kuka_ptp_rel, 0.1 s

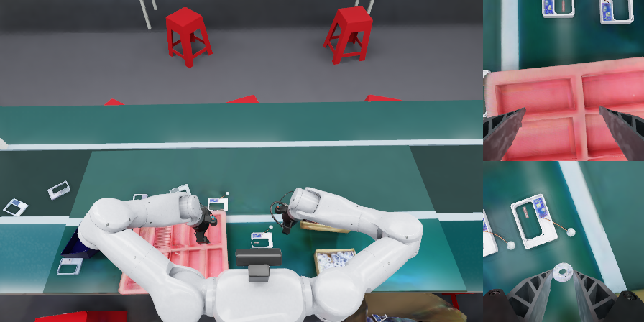R joints -3 -32 -20 -115 61 57 17, 342 -132 113, 7 20 -98, 93 -36 0, 20. L joints -38 -41 71 -118 -55 19 -28, 309 189 112, 0 -25 -97, -100 1 0, 82. Camera -143 29 1316, 56 1 -83, 0 -100 -2

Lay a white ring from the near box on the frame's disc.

R: PTP_REL {A1 0.14, A2 -4.70, A3 -3.15, A4 4.23, A5 1.48, A6 -3.12, A7 -1.44}
R: GRIP(0.0)
L: GRIP(82.3)
